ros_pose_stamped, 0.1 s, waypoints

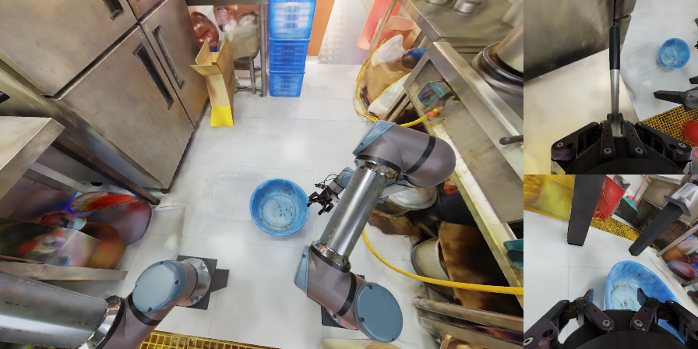R 405 -250 197, -55 56 -63, 30 83 47, 88. L 269 893 916, 0 0 -100, -37 -93 0, 18. Camera 57 -10 1208, 49 8 -87, 10 -99 -4
right_pose: {position: {x: 0.4054, y: -0.2503, z: 0.1968}, orientation: {x: -0.065, y: -0.899, z: -0.286, w: 0.325}}
right_gripper: {position: 0.0876}
left_pose: {position: {x: 0.2689, y: 0.8930, z: 0.9158}, orientation: {x: 0.982, y: -0.188, z: -0.001, w: 0.001}}
left_gripper: {position: 0.0179}

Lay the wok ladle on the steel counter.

right_pose: {position: {x: 0.4057, y: -0.2508, z: 0.1968}, orientation: {x: -0.065, y: -0.899, z: -0.286, w: 0.324}}
left_pose: {position: {x: 0.2709, y: 0.9478, z: 0.8818}, orientation: {x: 0.967, y: -0.255, z: -0.001, w: 0.001}}
left_gripper: {position: 0.0008}
